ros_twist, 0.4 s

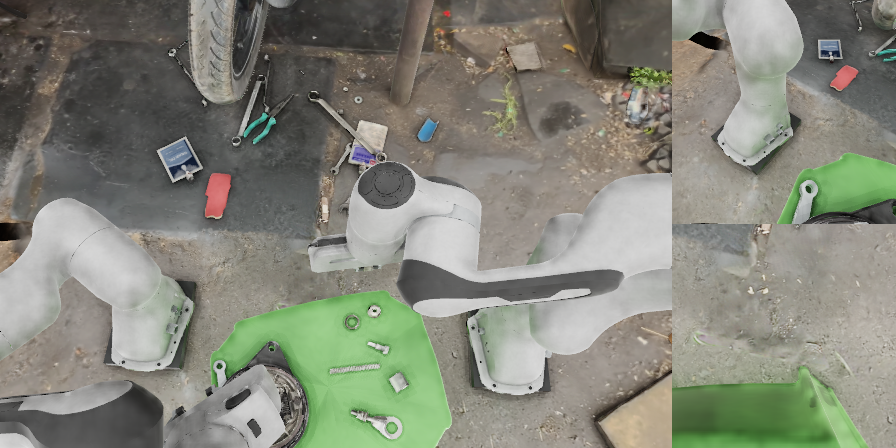R 5 -64 350, -1 1 -100, 20 -98 -1, 17. L -252 165 465, 46 35 -82, 61 -79 0, 35. Camera -308 -11 1187, 42 1 -91, 6 -100 2

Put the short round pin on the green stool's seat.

right_twist: {linear: {x: -0.201, y: -0.100, z: -0.067}, angular: {x: -0.03, y: -0.02, z: -0.05}}
right_gripper: {position: 0.000}
left_twist: {linear: {x: 0.000, y: 0.000, z: 0.000}, angular: {x: 0.00, y: 0.00, z: 0.00}}
left_gripper: {position: 0.034}
